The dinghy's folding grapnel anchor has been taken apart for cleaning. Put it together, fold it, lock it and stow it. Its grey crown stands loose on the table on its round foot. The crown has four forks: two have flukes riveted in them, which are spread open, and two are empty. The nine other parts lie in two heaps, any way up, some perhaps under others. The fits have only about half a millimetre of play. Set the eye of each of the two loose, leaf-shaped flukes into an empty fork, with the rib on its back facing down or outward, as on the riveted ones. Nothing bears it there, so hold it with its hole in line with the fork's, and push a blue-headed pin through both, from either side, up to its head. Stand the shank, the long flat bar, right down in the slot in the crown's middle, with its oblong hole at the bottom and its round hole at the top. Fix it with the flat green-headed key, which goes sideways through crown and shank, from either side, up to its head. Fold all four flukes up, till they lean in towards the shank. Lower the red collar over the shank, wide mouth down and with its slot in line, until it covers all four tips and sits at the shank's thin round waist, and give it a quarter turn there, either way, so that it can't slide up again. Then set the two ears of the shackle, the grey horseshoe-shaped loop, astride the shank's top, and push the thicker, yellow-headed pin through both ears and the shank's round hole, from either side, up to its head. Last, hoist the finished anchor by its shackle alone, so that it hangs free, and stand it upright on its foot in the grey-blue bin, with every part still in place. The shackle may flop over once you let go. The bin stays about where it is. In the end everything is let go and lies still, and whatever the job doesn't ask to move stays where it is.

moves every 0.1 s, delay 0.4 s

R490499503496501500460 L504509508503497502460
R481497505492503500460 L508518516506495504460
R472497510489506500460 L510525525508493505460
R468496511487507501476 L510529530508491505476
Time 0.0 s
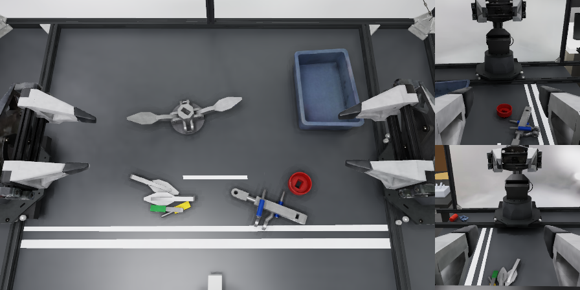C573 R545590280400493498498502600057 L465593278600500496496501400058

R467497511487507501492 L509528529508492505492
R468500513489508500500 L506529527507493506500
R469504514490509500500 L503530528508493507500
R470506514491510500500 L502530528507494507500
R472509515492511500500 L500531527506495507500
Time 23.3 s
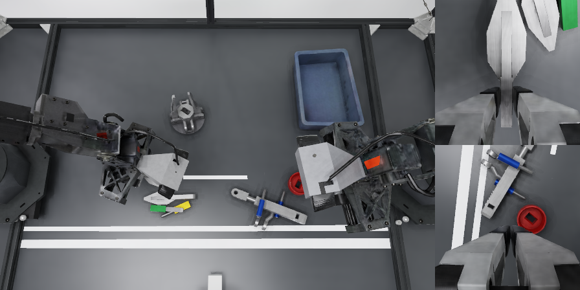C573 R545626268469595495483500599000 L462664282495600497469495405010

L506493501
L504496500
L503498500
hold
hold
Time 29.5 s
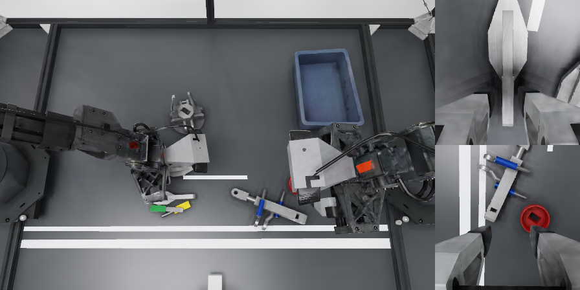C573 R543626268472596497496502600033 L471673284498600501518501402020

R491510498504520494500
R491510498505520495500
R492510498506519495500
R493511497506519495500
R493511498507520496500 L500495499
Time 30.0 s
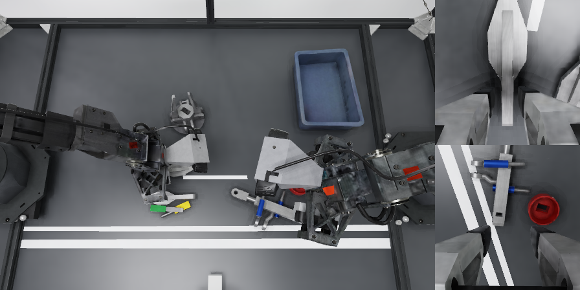C573 R539631267485599506528498596034 L471673284498600500518501402020

R493511498508519497500 L500488499
R493511499509519498500 L503475499499500502500
R494511499509519498500 L509463500499499503500
R494511498510519499500 L518459503499499507500
R494511499510519499500 L523461506498498512500
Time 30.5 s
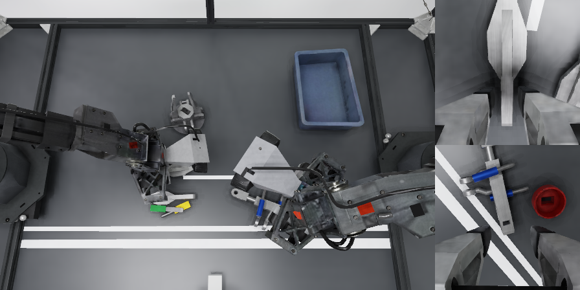C573 R536637265497598519559486579034 L470673284496600500519501402020

R495511499511518500500 L523470506498499517500
R495510498511518501500 L522478506497499519500
R494509498512518503500 L520484505497499520500
R494509498512518503500 L519488505496499520500
R494509498513517504500 L517491505496500520500
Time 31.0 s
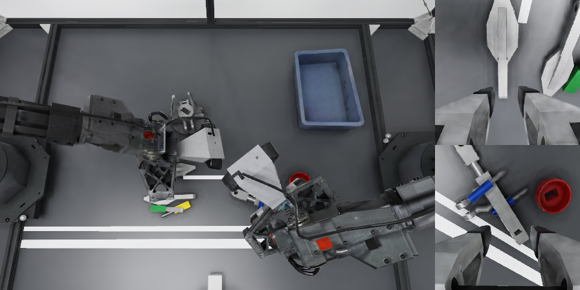C573 R534643264507595530578476557034 L474661283482598497519501402020

R494509499513517504500 L516494506495500519500
R494509497513516505500 L513501506495499519500
R495508498514516506500 L511507507495499519500
R495508498514516507500 L508511507496499516500
R496507498514515507500 L506512506496499512500
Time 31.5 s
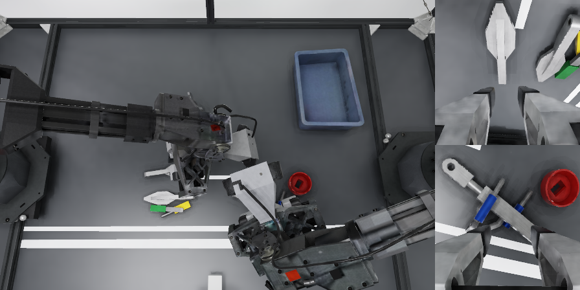C573 R531648263514589543592473527034 L480658284450586492518501402020

R496503500510509505500 L505506505498499506500
R496502499510509506500 L505498504
R496503499511511507500 L505493504
R498502498509509506500 L504491504
R499502499508507505500 L504491504
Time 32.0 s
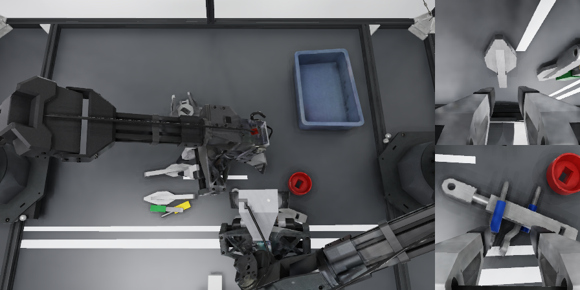C573 R529654261518582555598479499034 L483665285429569486518499402020

R498502500509507506500 L504491504
R497501500509508507500 L504491504
R498500499507506505500 L503493504
R499499500507506505500 L503494502
R498500500508507506500 L502495501
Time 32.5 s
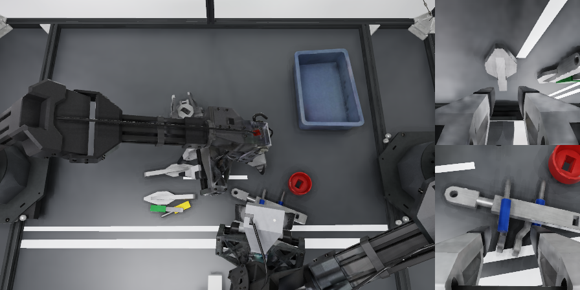C573 R528657260520576562598488483034 L483666285428568486518499402020

R499499500507504504500 L502496500
R500496501504501502500 L501495500
R500494501 L501496500
R500495502 L501498501
R500495503
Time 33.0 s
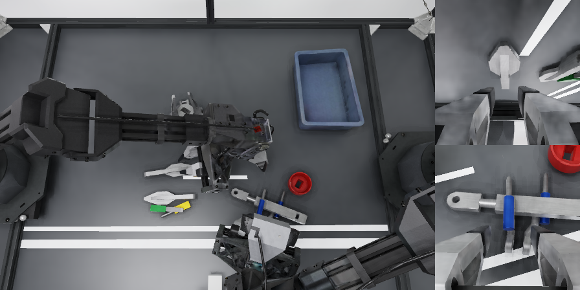C573 R527660259521572567596498472034 L483665286428568485519498402020

R500494502
R501495502
R501495502
R500496500
R500497501
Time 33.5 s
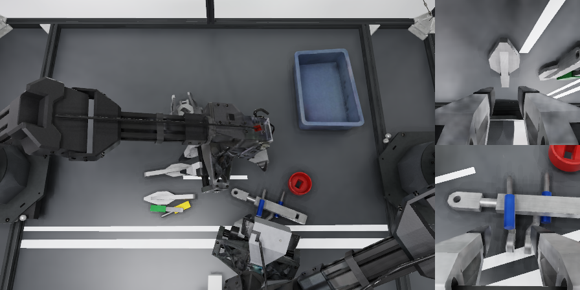C573 R527660259520570568596500472034 L484664286429569485519498402020

R501497500
R500498500
hold
hold
hold
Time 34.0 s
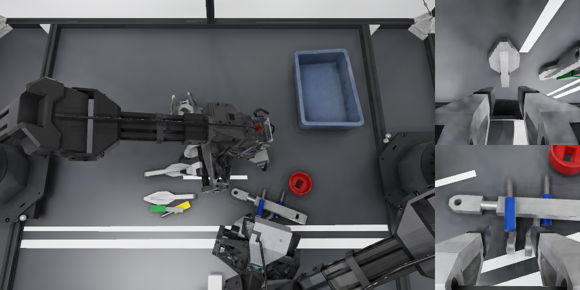C573 R527659259520570569596500472034 L484664286429569485519498402020

R503507507501501499493 L500500499500500500526
R506513514501502498493 L500500500500500500526
R505518515 L498500500500500501514
R503521514 L494502500500500502500
R503520511 L492508500
R504520510501500498500 L489514499
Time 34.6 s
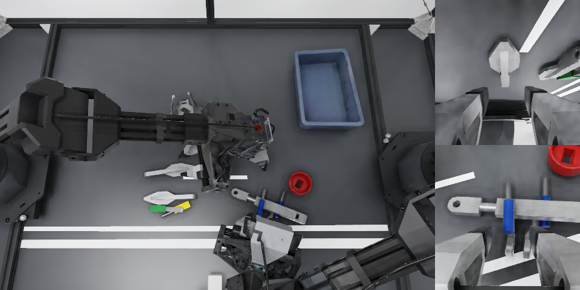C573 R528660260520570569596500472030 L484664286429569485519498402039

R501514504 L489517499
R498509499500500499500 L489517499
R496505496500499500500 L490515499
R497505496 L491512499
R498505498 L492510499
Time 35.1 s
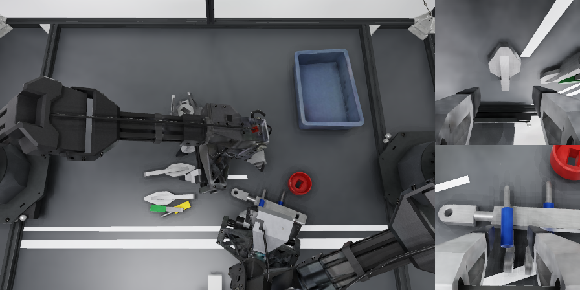C573 R529665264520570569596500471028 L482667286429569485519498402046

R499505499 L492509499499500502500
R499506499 L496505499500500501500
R499504499 L500502500
R500503499 L501501500500500500500
hold
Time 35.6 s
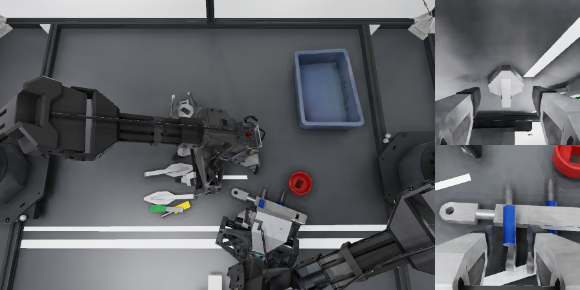C573 R528666264520570569596501471028 L480672285429569485519498402046

L500503500
L500502500
L499503499
L498503500
L499502499
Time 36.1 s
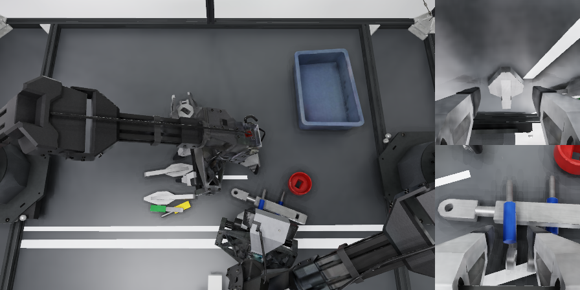C573 R528667263520570569596500472028 L480672285429569485519498402046

L498503500
L499503499
L498503500
L499502499
L499502500
L499503500
L499502499
L499502500
L499502500
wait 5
R500500500499500501473 L499500499500500500460
R500500500500500500473 L500500500500500500460
R500500500500500500486 L499500500500500500469
R501499501500501500491 L499499500500500500472
R500500500500500500491 L499500500500500500472
R500500501500500500491 L499500500500500500472
hold
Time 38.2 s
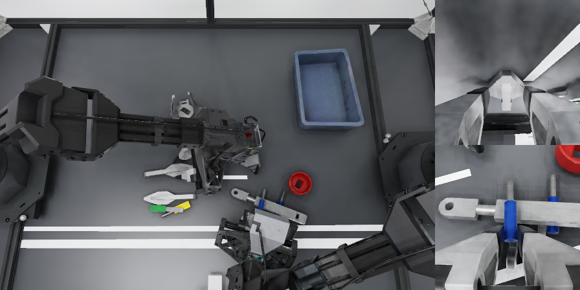C573 R528667263520570569596500472011 L480672285429569485519498402030

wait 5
R500495499 L500495500
R500491500 L500491500
R500480499 L501480500
R499470499 L501469500
R499467498 L502464500
R497469498 L502465500
R497479499 L504475501
R497488499 L504483501
R497493498 L504489500
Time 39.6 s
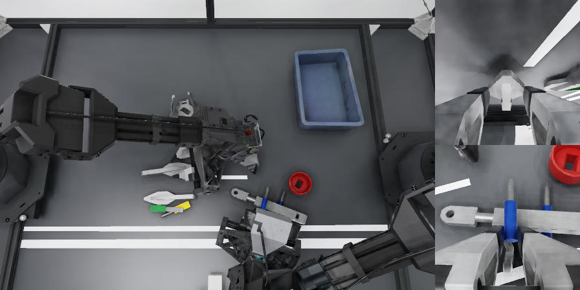C573 R529660264521569569596499472010 L479667285428567485518498402030

R497494499 L505490501500500497490
R496494499 L505490501500500497490
R497494499 L504492500
R497495499 L503494501
R498497499 L502497501
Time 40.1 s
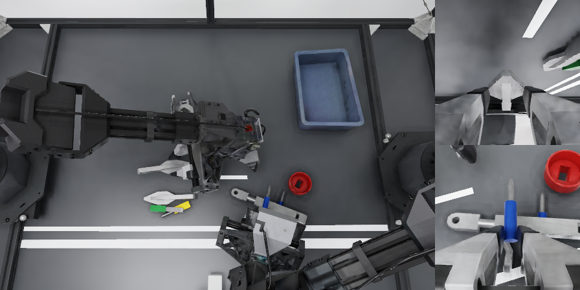C573 R529657263521569569596499472010 L479663285427567485518498402030

hold
hold
hold
hold
hold
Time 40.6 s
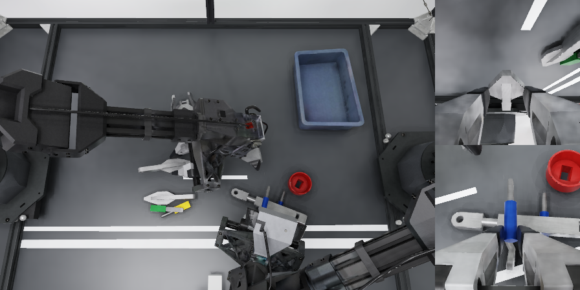C573 R528655263520570569596500472010 L480661285429569485518498402030

L501491499505499500490
L501482499509498500490
L501471501515497500490
L501464501518495499490
L500464501519494498490
L499466503520493498490
L498472504520492498490
L498475504520492498490
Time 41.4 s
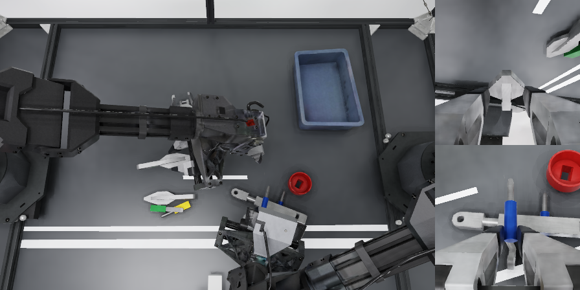C573 R528655263520570569596500472010 L480653287429570491523510403030

L498478504520492498490
L498480502520492497490
L498483502520492497490
L498486502520493496490
R503501502501500499491 L498489502520493496490
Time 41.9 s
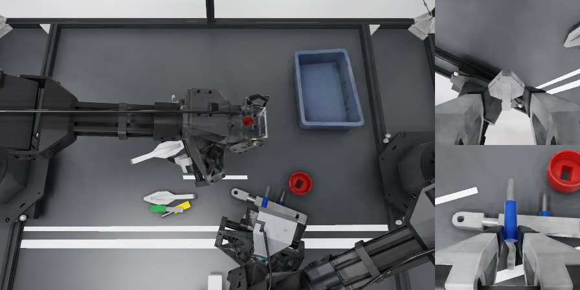C573 R528655263520570569596500472010 L479640289432573503536537414030

R506503502 L497491502521492496490
R510498511499496498491 L497494504520492496490
R512492518496492498491 L497496504520493496490
R514487527494487498491 L498497503520493496490
R516487535493485499491 L498497503520493495490
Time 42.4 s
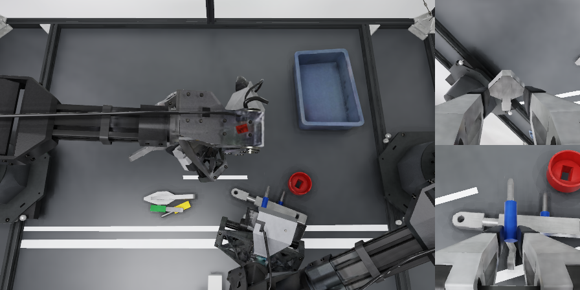C573 R528655263520569569596500472010 L479632291435574516550557435030

R512494526495490499491 L498500501514496497490
R510497525495489499491 L498500502514496497490
R511500527494484498491 L499500504517495496490
R509501528493481500491 L499499504519494494490
R509504530493481500491 L500499503520494493490
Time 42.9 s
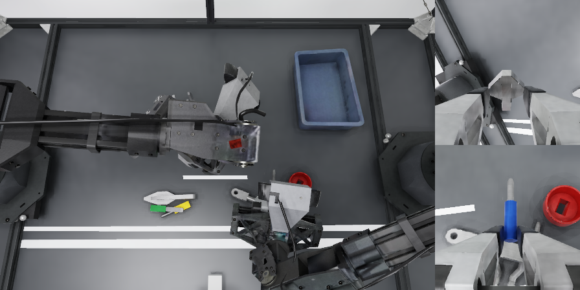C573 R533650273509575565599497490010 L478628293439573529563568462030

R507509528494480499491 L500499504520494492490
R505511526495480498491 L500499504520495492490
R503514522496479499491 L500499504520495492490
R501515520497479499491 L501499504519496491490
R499516518497479499491 L503500505519496490490
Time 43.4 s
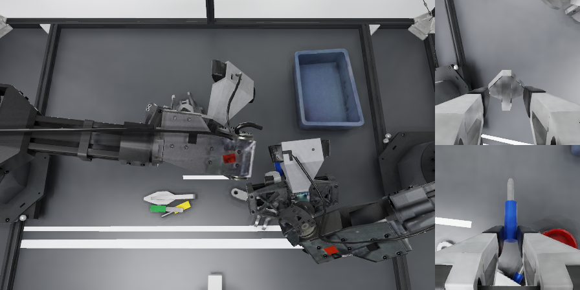C573 R535648283493581558599497516010 L479627295442571540572568485030

R498517516497479498491 L503501505519497490490
R498517515498479499491 L503503505519497490490
R497516512498479499491 L504504505519498489490
R497516510499478500491 L506506504519499489490
R497515508499478500491 L507508505519500488490
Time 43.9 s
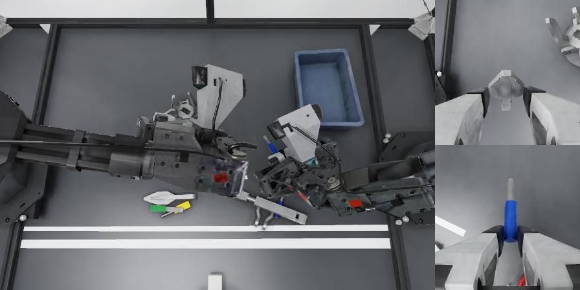C573 R534651292474584548588499548010 L479625297448567554582556510030

R498515507499479500491 L508513505518501488490
R499514505499479501491 L509516505518503488490
R500514504500479502491 L512523505517505488490
R500514503500479502491 L513528504517507487490
R499513501500479502491 L513538504515509489490
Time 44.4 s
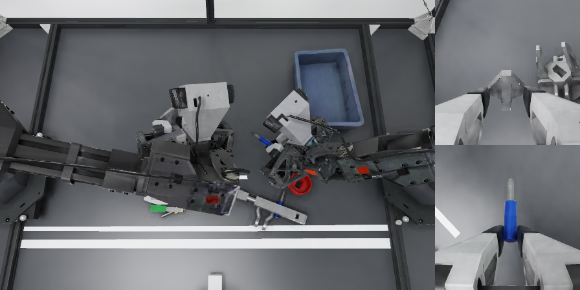C573 R531655297458583536566501575010 L482626300457560568590533528030

R498511500500479503491 L512545505513511491490
R495510499500480504491 L508542508509510496490
R493510498500480505491 L503535510506507500490
R491512501500480505491 L500523507504504503490
R490514503501480505491 L499516504503503504490
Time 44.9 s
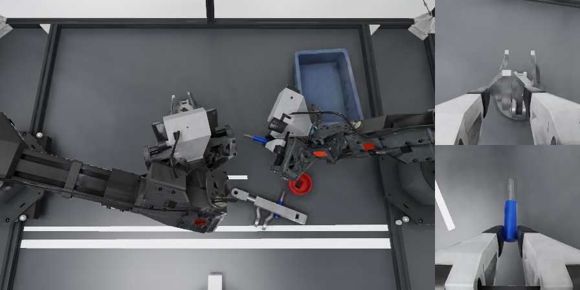C573 R529657299444580522537501593010 L487634303475551582596502527030

R485516509501482506491 L498513503502502504490
R479514512500483508491 L498512502502502504490
R474514518500485509491 L497512502502501504490
R473515522501486509491 L497511502503501504490
R478514518500490507491 L498509502502501503490
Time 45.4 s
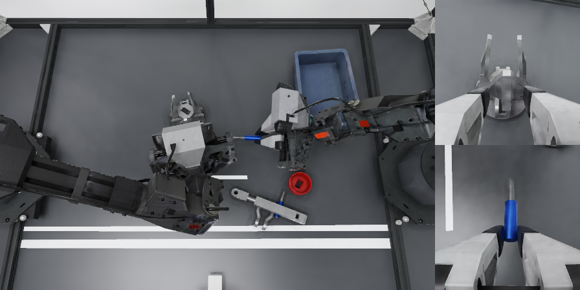C573 R524657301431572505505497600010 L489641305484548586598496521030

R481515515499494506491 L499505501
R484516512498496504491 L499502500
R486516510498497503491
R489514508498497503491
R491513507497498502491
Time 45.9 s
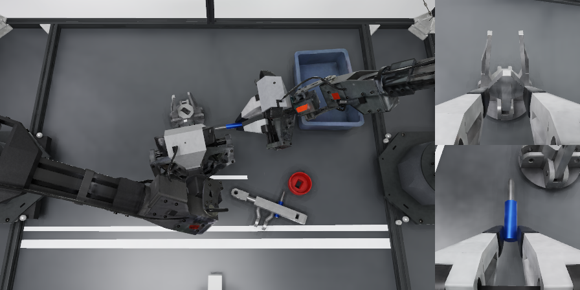C573 R514660310423563493484490598010 L488644305483546587598498520030

R494510504497499501491
R495510501
R495512500497501500491
R494513499497501501491
R494512499497501500491
